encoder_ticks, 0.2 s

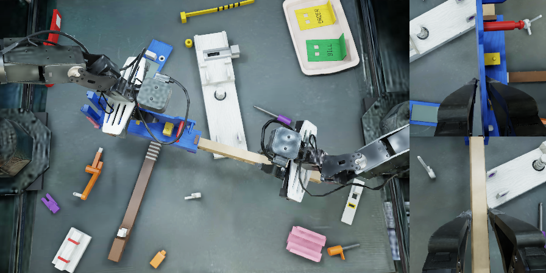R joints 26 -11 49 -65 34 96, -60 -110 108, 22 68 -70, 95 -32 -1, 18. L joints 13 -12 35 -21 42 43, 32 107 142, -15 -47 -87, -95 32 -1, 5. Camera -199 8 874, 24 0 -97, -4 -100 -1
2345,1924,2602,1308,2430,3143,18,2191,1911,2444,1809,2530,2541,5

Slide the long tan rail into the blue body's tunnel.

2324,1938,2587,1305,2415,3128,0,2191,1911,2444,1809,2530,2541,0
